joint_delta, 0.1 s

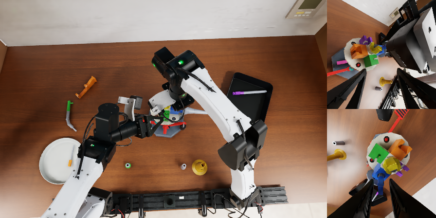R joints 34 119 123 -93 1 -83, 325 -31 201, 1 0 -100, 89 46 1, 34. L joints -17 62 37 -8 39 -30, 267 49 210, 41 -81 -42, -38 -58 72, 64. Camera 30 31 903, 37 -2 -93, -5 -100 0

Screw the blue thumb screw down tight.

R499504509494492500501
